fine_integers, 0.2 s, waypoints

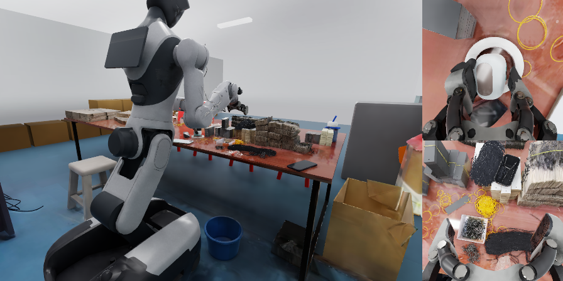R 459 -250 238, 80 11 -59, 14 -99 1, 121. L 483 131 46, 20 -38 -91, -89 -45 -1, 45. Camera -735 -868 381, 79 56 -25, 58 -81 1
45878,-25043,23782,-27442,-1960,-13974,12060,48273,13053,4567,24438,-14994,5470,4516

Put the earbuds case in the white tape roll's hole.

45878,-25043,23782,-27442,-1960,-13974,12060,48053,13074,3181,24454,-15007,5367,0
